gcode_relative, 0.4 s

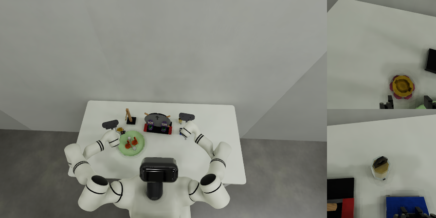R 439 -197 59, 37 -7 -93, -19 -98 0, 18. L 432 282 61, 48 12 -87, 26 -97 0, 55. Camera -86 -41 1330, 49 0 -87, -2 -100 -1

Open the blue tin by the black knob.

T1 G91 G1 X20.3 Y-4.1 Z11.7 A0.0 B0.0 C0.0 S11.4
T2 G91 G1 X0.0 Y0.0 Z0.0 A0.0 B0.0 C0.0 S55.2
